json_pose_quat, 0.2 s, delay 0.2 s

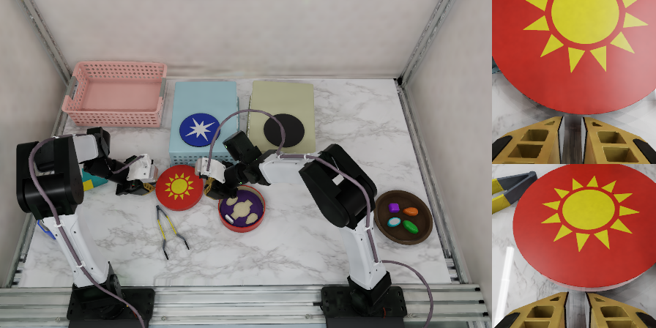R 304 87 30, 0 73 -69, 100 -2 -2, 13. L 326 248 14, 3 -66 -75, -100 2 -6, 13. Camera -170 -2 969, 51 -2 -86, -1 -100 1
{"right": {"position": [0.304, 0.087, 0.030], "rotation": [0.285, -0.658, -0.641, -0.275], "gripper": 0.013}, "left": {"position": [0.326, 0.248, 0.014], "rotation": [0.234, 0.645, -0.676, 0.269], "gripper": 0.013}}

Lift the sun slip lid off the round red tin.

{"right": {"position": [0.297, 0.068, 0.030], "rotation": [0.287, -0.661, -0.644, -0.256], "gripper": 0.012}, "left": {"position": [0.315, 0.259, 0.026], "rotation": [0.256, 0.644, -0.671, 0.261], "gripper": 0.012}}
